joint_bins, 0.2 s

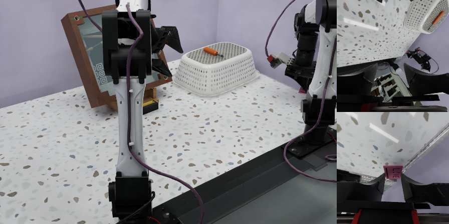R joints -41 93 59 -56 -1 -71, 174 -502 52, 1 -1 -100, 48 -87 1, 49. L joints -35 113 116 -69 21 -66, 316 -18 223, 10 -52 -85, 43 -75 50, 83. Camera -515 570 654, 71 -49 -51, -57 -82 0

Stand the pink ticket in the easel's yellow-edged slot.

139 119 121 130 133 128 87 128 128 128 128 128 128 248
